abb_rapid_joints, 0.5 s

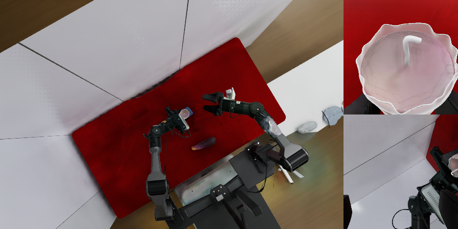R joints -1 80 -56 87 44 10, 386 -152 341, 64 71 -28, -49 9 -87, 83. L joints -24 125 -90 -65 51 103, 392 -49 156, 4 -80 -59, -100 -4 0, 48. Camera 367 50 1423, 5 -3 -100, -52 -86 0
T_ROB_R: MoveAbsJ [-1.1,80.3,-55.8,86.9,44.2,10.5], vmax, fine, tool0;
T_ROB_R: g_MoveTo 83.4;
T_ROB_L: MoveAbsJ [-24.0,125.3,-90.0,-64.6,50.8,102.8], vmax, fine, tool0;
T_ROB_L: g_MoveTo 47.9;

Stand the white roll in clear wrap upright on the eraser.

T_ROB_R: g_MoveTo 84.4;
T_ROB_L: MoveAbsJ [-24.5,126.7,-88.0,-70.0,48.6,107.4], vmax, fine, tool0;
T_ROB_L: g_MoveTo 3.1;
